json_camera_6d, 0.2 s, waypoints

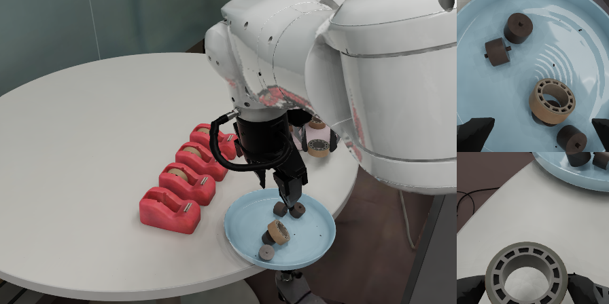R 178 -11 926, -1 97 -26, -100 -1 3, 41. L 72 65 721, 15 75 64, 55 47 -69, 56. Camera 562, 0 -82 -57
{"right": {"position": [0.178, -0.011, 0.926], "rotation": [-0.029, -0.262, -0.965, -0.999, -0.006, 0.031], "gripper": 0.041}, "left": {"position": [0.072, 0.065, 0.721], "rotation": [0.823, -0.456, 0.339, 0.547, 0.475, -0.689], "gripper": 0.056}}

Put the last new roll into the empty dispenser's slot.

{"right": {"position": [0.178, -0.038, 0.907], "rotation": [-0.013, -0.263, -0.965, -1.000, -0.011, 0.016], "gripper": 0.000}, "left": {"position": [0.072, 0.065, 0.722], "rotation": [0.823, -0.456, 0.339, 0.547, 0.475, -0.689], "gripper": 0.055}}
